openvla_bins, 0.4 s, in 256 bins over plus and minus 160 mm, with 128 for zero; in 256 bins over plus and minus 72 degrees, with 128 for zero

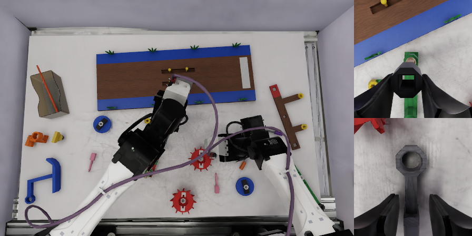R 186 104 808, -44 12 89, -6 -99 11, 33. L -16 -29 674, 24 -56 79, 94 35 -3, 26. Camera 841, 1 -13 -99

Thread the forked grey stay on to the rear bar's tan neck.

128 128 127 128 128 128 102 128 128 128 128 128 128 42
